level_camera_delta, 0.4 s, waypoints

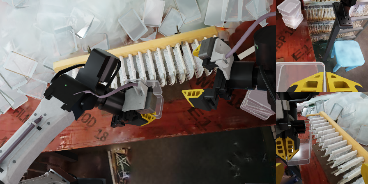R 51 630 261, -89 38 25, 29 5 96, 94. L -52 722 189, 79 58 -20, -15 -12 -98, 2. Camera 933, -11 94 33, 99 12 0

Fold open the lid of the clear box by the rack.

R500500500 L523478492502514481498
